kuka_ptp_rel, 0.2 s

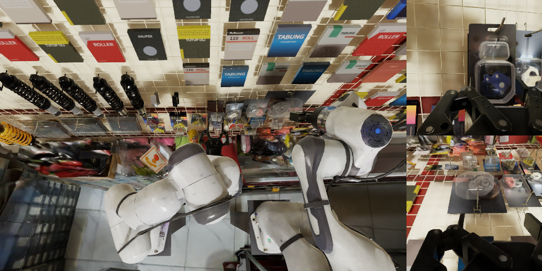R joints -4 -63 -8 -159 -3 125 -8, 348 -337 868, 48 0 -88, 1 100 0, 88. L joints -68 40 3 -144 119 76 -5, 419 -33 591, 96 -9 25, -10 -100 0, 62. Camera 32 20 1640, 30 1 -95, -1 -100 -1

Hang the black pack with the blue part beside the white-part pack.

R: GRIP(88.4)
L: PTP_REL {A1 0.09, A2 4.09, A3 1.50, A4 3.52, A5 0.24, A6 -3.10, A7 -1.27}
L: GRIP(21.9)
